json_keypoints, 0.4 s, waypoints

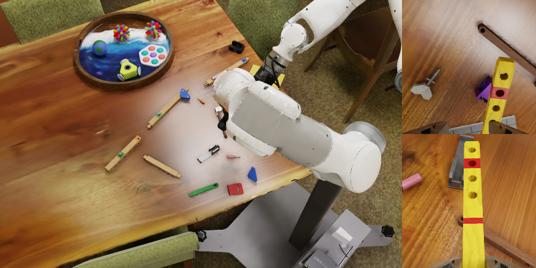R 397 47 119, 7 69 -72, 99 3 13, 12. L 369 121 162, 15 -29 -95, 98 15 11, 23. Camera -33 693 1204, 36 -36 -86, -71 -70 0
{"right": {"points": [388.5, -36.6, 204.7, 381.7, 46.2, 116.6, 413.2, 47.0, 120.7]}, "left": {"points": [351.0, 156.3, 275.6, 389.8, 124.6, 164.4, 347.3, 117.9, 159.9]}}

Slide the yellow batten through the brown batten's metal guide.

{"right": {"points": [406.4, -48.9, 220.3, 405.6, 34.1, 133.1, 425.5, 34.6, 135.7]}, "left": {"points": [349.0, 157.4, 271.7, 391.7, 128.3, 160.8, 346.1, 115.4, 156.8]}}
